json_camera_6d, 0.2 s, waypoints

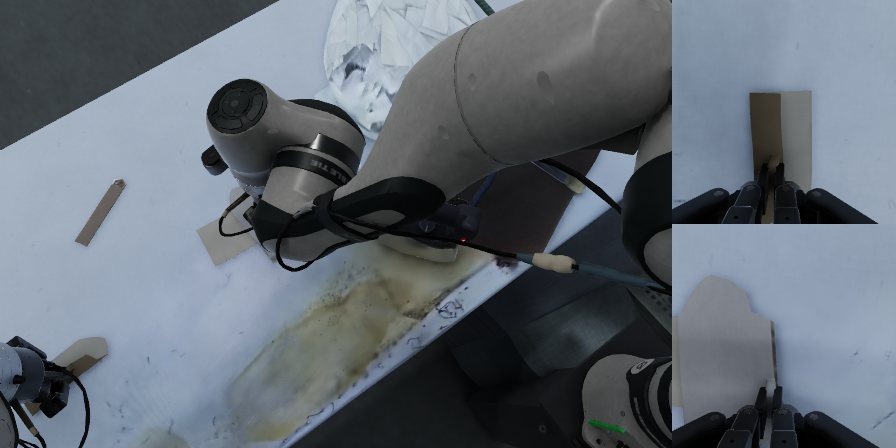R -89 -24 850, 5 29 96, 74 -65 16, 9. L -434 238 760, -4 29 96, -66 -72 19, 9. Camera 813, 0 -33 -95
{"right": {"position": [-0.089, -0.024, 0.850], "rotation": [-0.668, -0.702, 0.247, 0.742, -0.651, 0.160], "gripper": 0.009}, "left": {"position": [-0.434, 0.238, 0.760], "rotation": [-0.747, 0.629, -0.218, -0.664, -0.723, 0.190], "gripper": 0.009}}

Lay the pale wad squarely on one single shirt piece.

{"right": {"position": [-0.094, -0.025, 0.828], "rotation": [-0.665, -0.703, 0.252, 0.745, -0.646, 0.167], "gripper": 0.000}, "left": {"position": [-0.429, 0.243, 0.757], "rotation": [-0.746, 0.629, -0.216, -0.665, -0.718, 0.207], "gripper": 0.000}}
